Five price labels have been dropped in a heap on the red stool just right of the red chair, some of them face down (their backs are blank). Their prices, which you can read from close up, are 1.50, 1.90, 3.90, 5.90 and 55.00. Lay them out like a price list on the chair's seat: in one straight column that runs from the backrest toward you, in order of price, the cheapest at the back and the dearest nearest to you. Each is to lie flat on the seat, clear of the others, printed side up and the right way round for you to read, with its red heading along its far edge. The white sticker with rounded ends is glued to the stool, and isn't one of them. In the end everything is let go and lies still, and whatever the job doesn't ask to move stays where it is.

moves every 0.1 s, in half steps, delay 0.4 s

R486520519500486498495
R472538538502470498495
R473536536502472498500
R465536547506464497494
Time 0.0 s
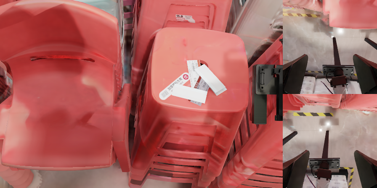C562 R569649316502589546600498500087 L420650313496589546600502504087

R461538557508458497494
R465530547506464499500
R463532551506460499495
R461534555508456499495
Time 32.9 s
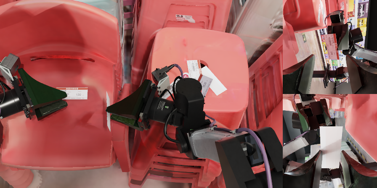C562 R488694337408520534520598498036 L463692344588506547512401491060

R475474492505496514500 L515486493493502491500
R475476492503496512500 L515488491493502491500
R477478492503496512500 L515490493493502491500
R483478492505496511500 L511490495497502494500
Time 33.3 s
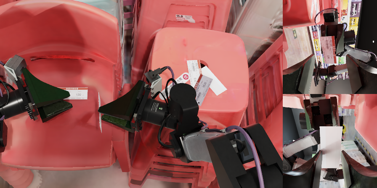C562 R484691335406512532512599496036 L466689343590503544505400498060

R488480495507496507500 L506492497
R492482497508496505500 L504492498
R492480497508496505500 L504492498
R492480497508494505500 L504494498
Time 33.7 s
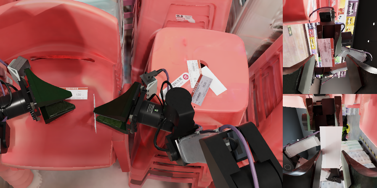C562 R481691334406509532508600494036 L467688342591502542501400502060

R492482497508494505500 L504496500
R492484497508494503500
R492486497506496503500
R494488499506496503500
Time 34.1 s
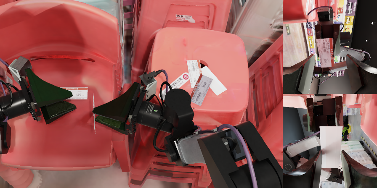C562 R481691334406508532507600494036 L468688342591501541500400502060

R496490502
R498492502
hold
hold
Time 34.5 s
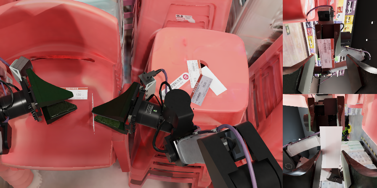C562 R480690334405507532506600496036 L468688341591500541499400502060

hold
hold
hold
hold
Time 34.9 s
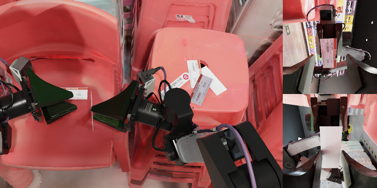C562 R480688334405505531505600498036 L468688341591500541499400502060

hold
L516504498496490504500
L530506497494484503500
L532504497495484506500
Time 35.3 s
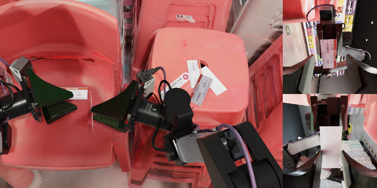C562 R480688334405505531505600498036 L468688341591500541499400502060

L528488505503488506500
L519482512508492505500
L519484512508494505500
L515486507508496503500
L513486507508498503500
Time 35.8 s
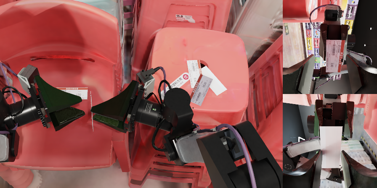C562 R480688334405505531505600498036 L473691340589504545500400509060

L511484507508498503500
L514484505508498503500
L516484505508500503500
L514484505508500503500
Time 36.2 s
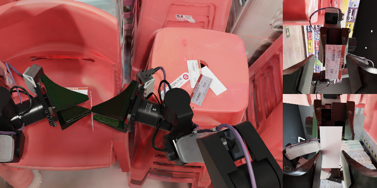C562 R480688334405505531505600498036 L477691341588504547500400508060

L506484505508500503500
L501484506508498503500
L499484506508498503494
L499484506508500503494
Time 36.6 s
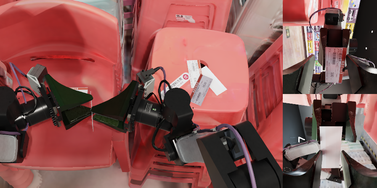C562 R480688334405505531505600498036 L479691341588505547501400508060

L500484504508500501489
L500484502508500501489
L500484502508502503489
R500492500 L500484502508502501489
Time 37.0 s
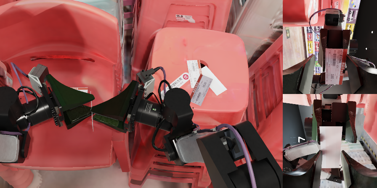C562 R480688334405505531505600498036 L480691341588505548501400509056

R500492500 L500488502506502501489
R500492500 L500492504504500500489
R500492500 L500494504502500500489
R500492500 L500494504502500500494
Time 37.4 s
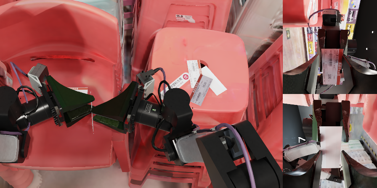C562 R480689334405506530505600497036 L480690341587504548501400507041

R500494500 L500494502502500500494
R502494500 L500496502502500500494
R500494500 L500496502502500500504
R500494500
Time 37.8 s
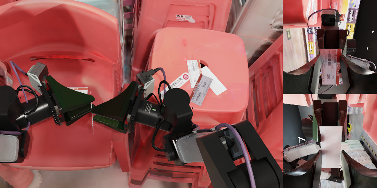C562 R480689334405506530505600497036 L480690342587504548501400506036

R500496498
R500496498
R500496498
hold
hold
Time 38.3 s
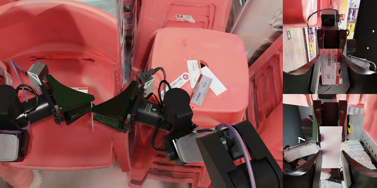C562 R480689334405506531505600497036 L480689342588504548502400506036

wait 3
R500498498500500500527
R500498498500500500527
R500500498500500500518
L500502498
R500504498 L500504498
L500504498
R516504501 L484502495
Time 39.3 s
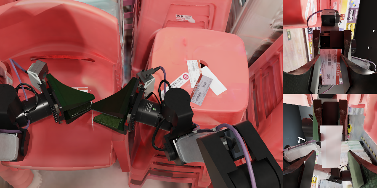C562 R480688334405505531505600498062 L480689342588504548502400505036

R530504503 L471502493
R546506504498500496500 L459504492496498502500
R559506510497502494500 L447508491492496503500
R561508512495506487500 L453516490481492506500
R559518514492508479500 L463528487471488507500
R557528517489510471500 L475540486461482510500
R558536522485512464500 L479552490453474514500
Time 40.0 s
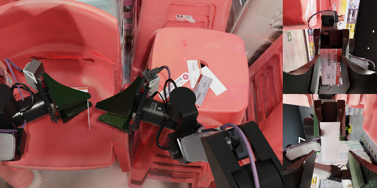C562 R484688335405505532505600498062 L476688343587503550502400504036

R556540523484514460500 L476560496448468515500
R556536529484514458500 L476566498444464517500
R557534531484516458500 L476568494444464519500
R561536532484518456500 L479568492442464521500
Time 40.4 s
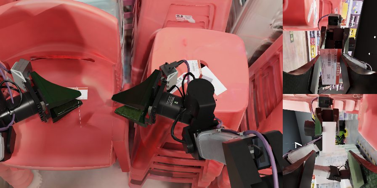C562 R493685339408512538511599497062 L472686343583510554505401510036

R564538528482518454500 L481562490444466523500
R564534524482516454500 L483556490446466523500
R564528520482516454500 L480544494449466525500
R565526518482514454500 L478538494451466526500
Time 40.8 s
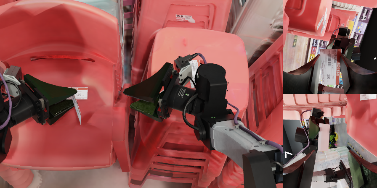C562 R500686342413525542525597493062 L468689344573525563509404527036

R565524514482514454500 L477534492451466526500
R567522512482512454500 L477534490449464525500
R569524511480512452500 L475534488447462525500
R569524511478512452500 L475534486449462527500
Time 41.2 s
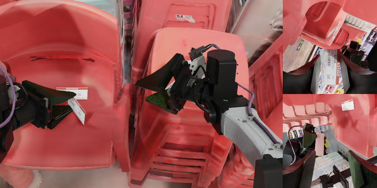C562 R509686349424544548543589485062 L466694344557549566514415551036

R570530509476512452500 L471534483449462529500
R570540507472510453500 L472536481449462529500
R574554507468510453500 L470544481449462531500
R574564507466510453500 L468556479447462533500
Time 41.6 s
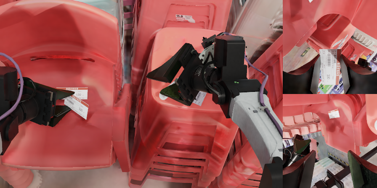C562 R517684353438559552558579480062 L464695345539567563516428567036

R574566507464510450500 L466574477443462535500
R574562505464508450500 L464578477442462537500
R576562507466506451500 L464582479446462537500
R578568505464506452500 L462582478448464539500
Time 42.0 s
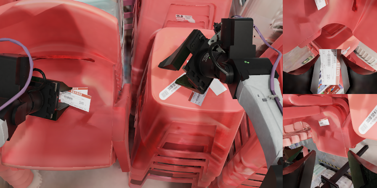C562 R524680357451568554569569475062 L463692345523578558515439578036

R578574507464506452500 L462592480448464541500
R579580509462506452500 L461598482448466543500
R579586509462504450500 L460610480450468544500
R577588509462504452500 L460612474452472542500
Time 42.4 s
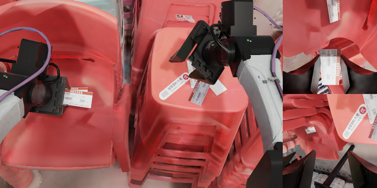C562 R533681363469581550580551467062 L460698347501591542510459590036

R565580496465502463500 L463592468459478534500
R557580489465502467500 L465580463463484527500
R551578487467502471500 L470572461468488523500
R547576492470500473500 L473572461468490521500
